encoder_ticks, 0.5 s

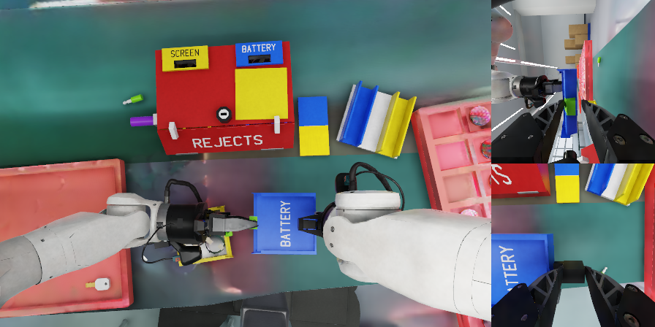R joints 48 -72 -66 -131 -175 8 -31, 253 -127 146, 0 0 -100, 0 -100 0, 32. L joints 24 -36 39 -93 56 -15 60, 256 27 128, -1 -100 0, 2 0 -100, 30. Camera 301 -1 868, 9 5 -99, 0 -100 -5
2594,1231,1301,553,62,2137,1694,32,2319,1633,2493,993,2686,1873,2726,30

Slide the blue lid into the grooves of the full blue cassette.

2594,1231,1301,553,62,2137,1694,17,2313,1654,2500,1001,2702,1862,2750,31
